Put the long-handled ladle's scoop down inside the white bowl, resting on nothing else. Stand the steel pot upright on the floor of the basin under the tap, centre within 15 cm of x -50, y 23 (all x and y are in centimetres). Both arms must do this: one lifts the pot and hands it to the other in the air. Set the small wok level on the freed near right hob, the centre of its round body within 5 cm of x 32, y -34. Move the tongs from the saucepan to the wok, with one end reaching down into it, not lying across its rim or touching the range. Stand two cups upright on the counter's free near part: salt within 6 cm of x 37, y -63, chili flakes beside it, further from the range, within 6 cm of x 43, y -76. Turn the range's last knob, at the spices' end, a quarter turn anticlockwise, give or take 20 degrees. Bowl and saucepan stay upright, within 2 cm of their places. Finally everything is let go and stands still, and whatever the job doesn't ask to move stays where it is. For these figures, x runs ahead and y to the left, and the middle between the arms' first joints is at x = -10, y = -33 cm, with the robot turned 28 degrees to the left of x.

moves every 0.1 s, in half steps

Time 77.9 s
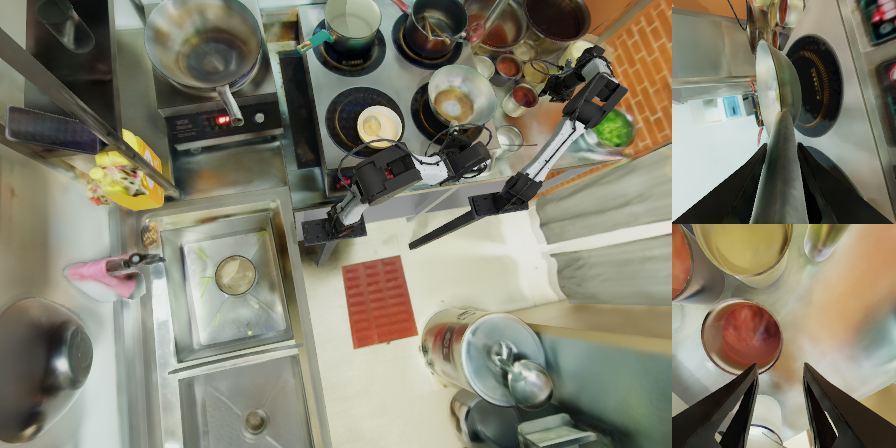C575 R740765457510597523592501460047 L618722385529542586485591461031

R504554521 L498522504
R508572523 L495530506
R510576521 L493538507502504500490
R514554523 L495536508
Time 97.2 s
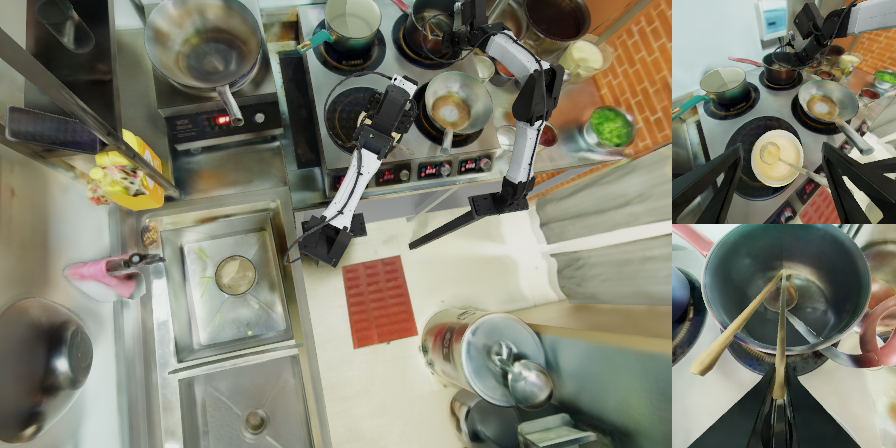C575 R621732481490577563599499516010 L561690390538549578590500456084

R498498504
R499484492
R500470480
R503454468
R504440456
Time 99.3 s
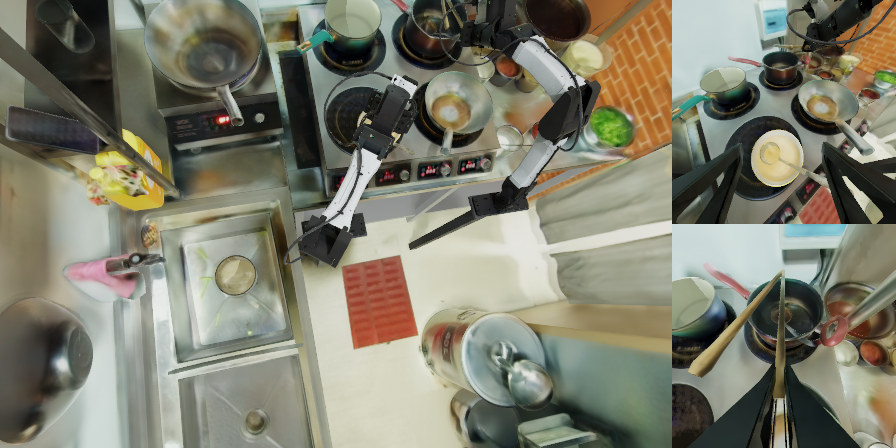C575 R624705468488565575599500517009 L561690390538549578590500456084

R502512496
R500512496
R500510498
R500508500
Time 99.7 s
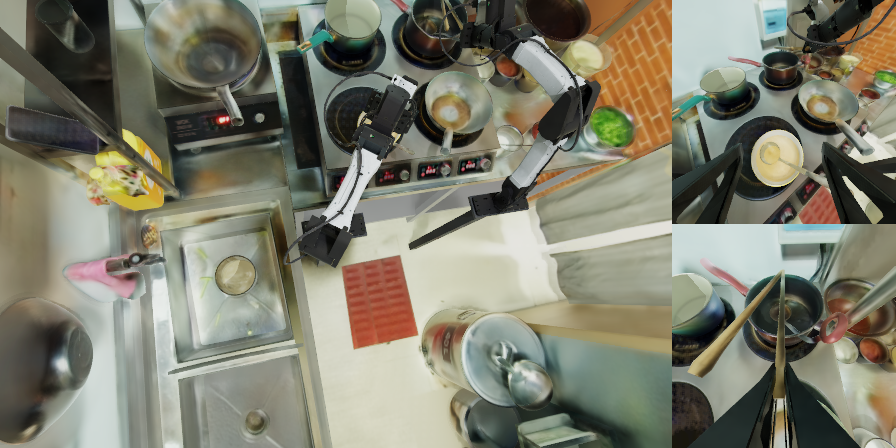C575 R624706467488567573599499516009 L561690390538549578590500456084

R498504502
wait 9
R510488479500496498491
R521474454502492496491
R521474452502492496491
R526456440506488497491
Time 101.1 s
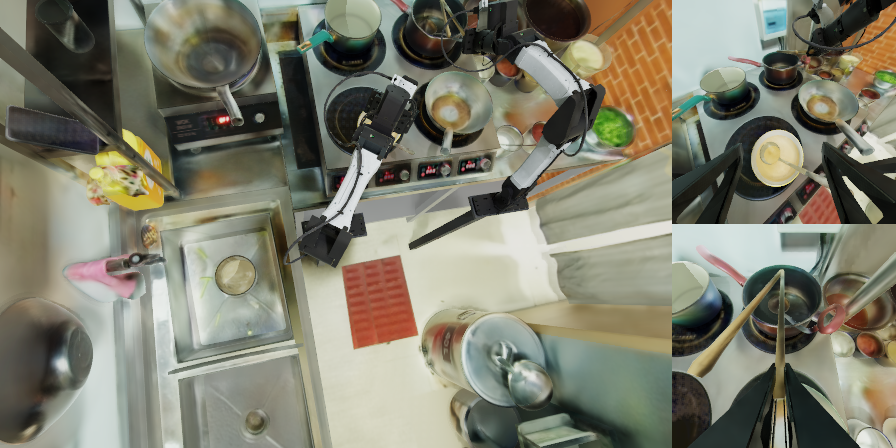C575 R626707462489568572598497518009 L561690390538549578590500456084

R529450433508486497491
R534462419506482497491
R537474417506482497491
R537486417506480497491
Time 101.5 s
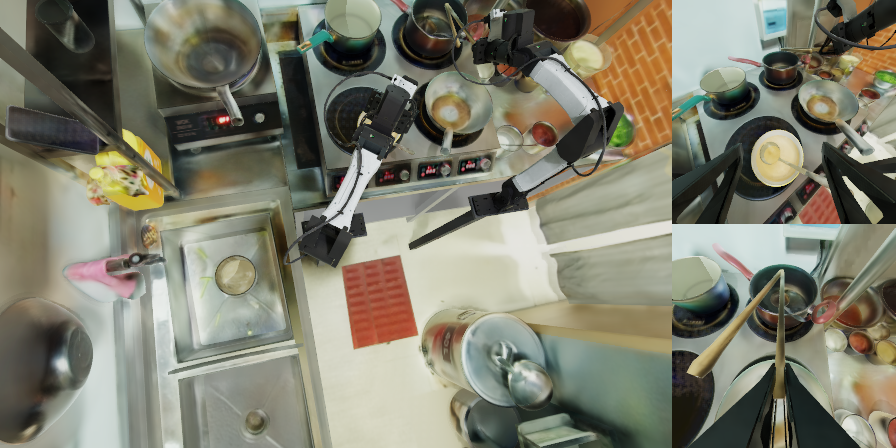C575 R631703449485567572597495525009 L561690390538549578590500456084

R538496419507480495491
R536504423507482495491
R534506427508480497491
R532510427510480497491
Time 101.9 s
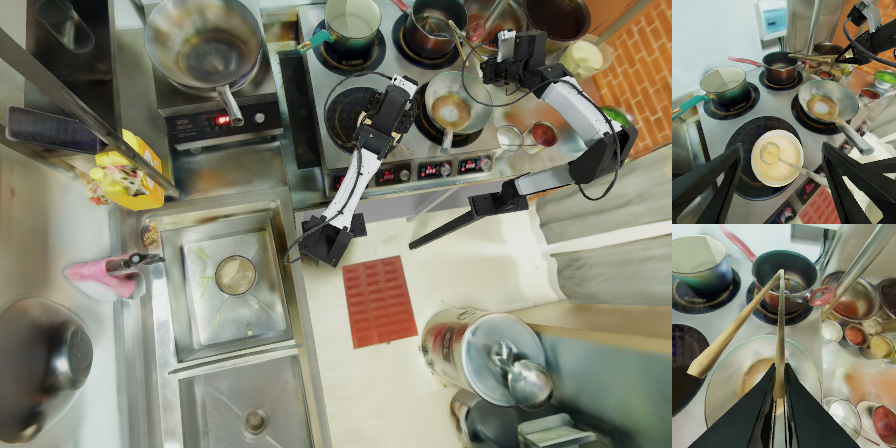C575 R638706435482568572595491531009 L561690390538549578590500456084

R532514427510480497491
R530512427510480497491
R527512428510480497491
R517504455508484499491
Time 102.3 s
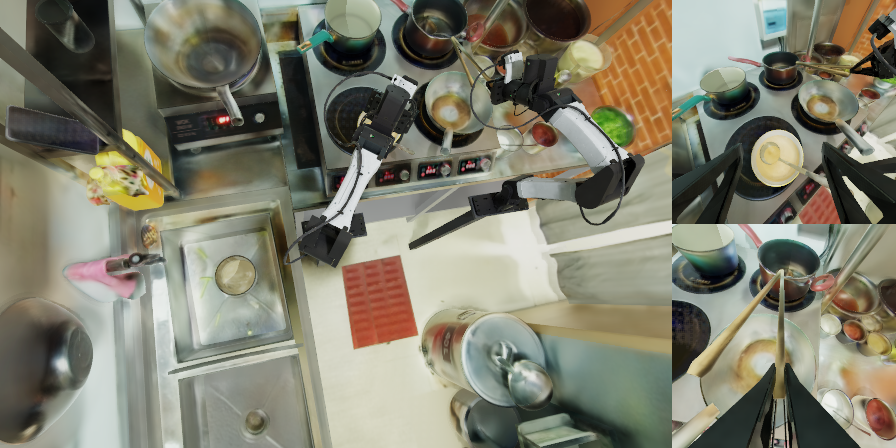C575 R644709423479566572592488538009 L561690390538549578590500457084

R517508453506484499491
R520516446504484498491
R528528424504482496491
R530528419504480496491
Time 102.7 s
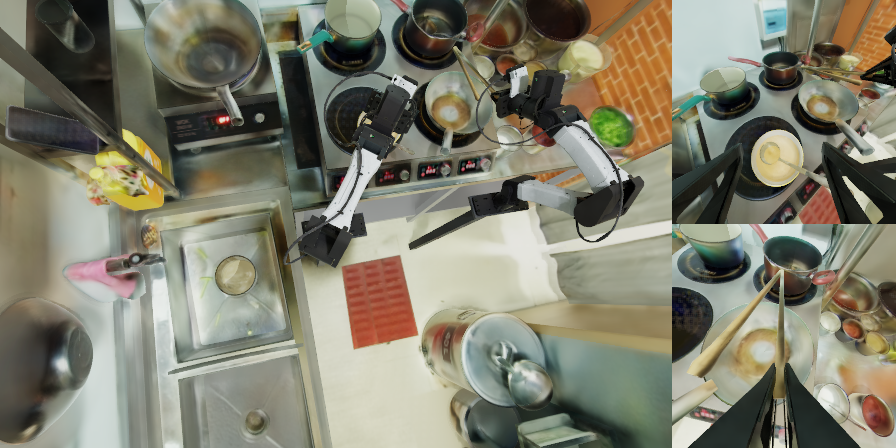C575 R648712414476564573590486542009 L561690390538549579590500457084

R529530416503478494491
R526536418501478494491
R522554422499478494491
R517568427497478494491
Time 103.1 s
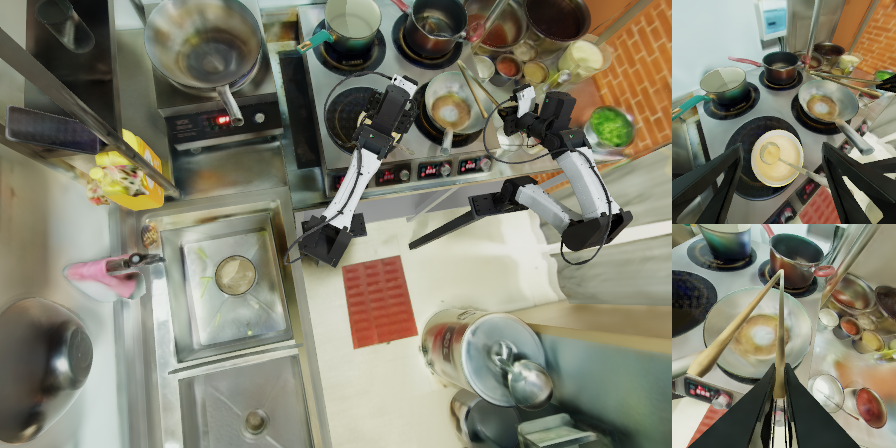C575 R654716402473562574587482546009 L561690390538549579590500457084

R510566441494480495491
R500566460496482498491
R492562475496484500491
R492560483498486500491
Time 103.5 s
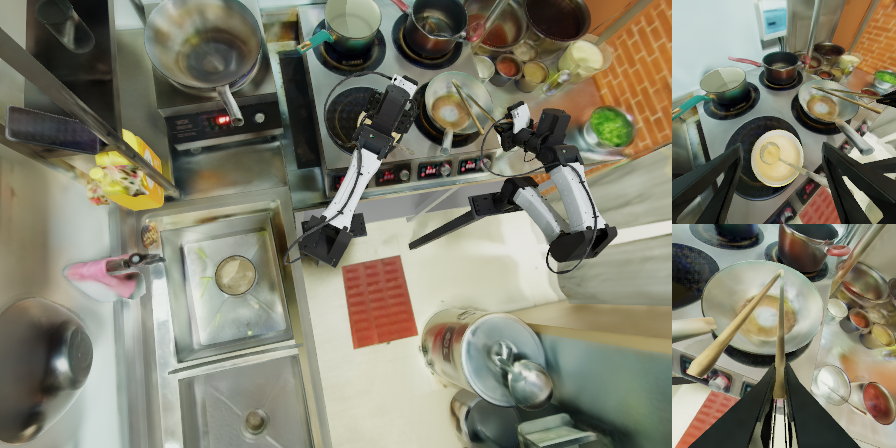C575 R656727396471565570584482551009 L561690390538549579590500457084

R493538493502490500491
R492524501508492503491
R491516507508494503491
R491516507508494503491
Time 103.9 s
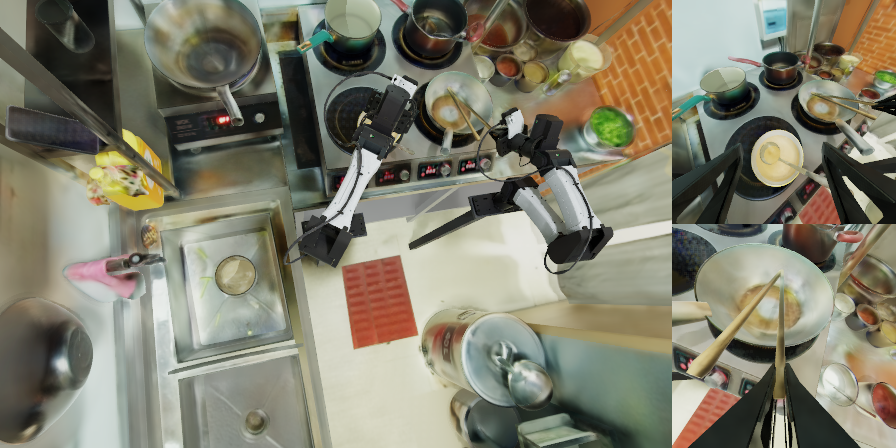C575 R656733395470565570583482553009 L561690390538549579590500457084

R491512507506494503491
R493512505506494503491
R493514505506496503491
R492516503504494502491
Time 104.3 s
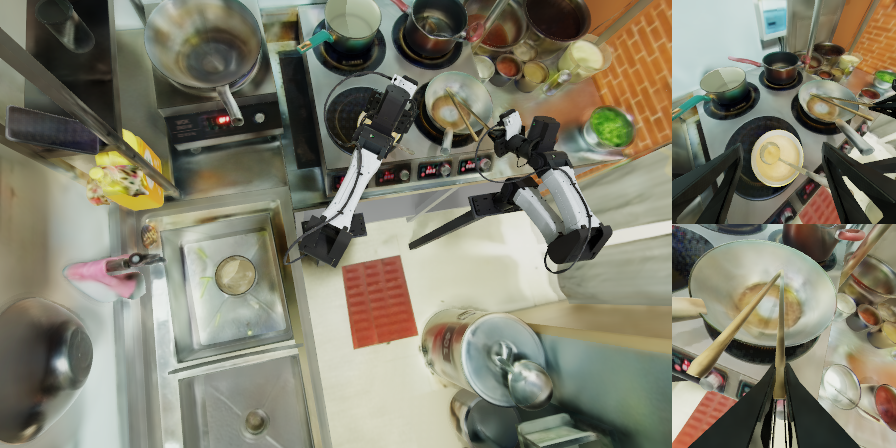C575 R656735395470565570583481553009 L561690390538549579590500457084

R492512503504496502491
R494504503504496502491
R494500503504496502491
R494500501
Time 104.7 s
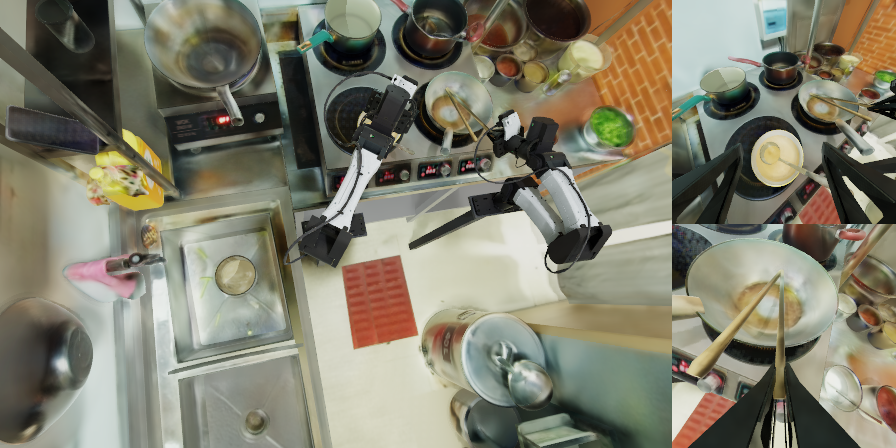C575 R656736396470564571583481552009 L561690390538549579590500457084

R494502501
R494502499
R494502499
R496502500
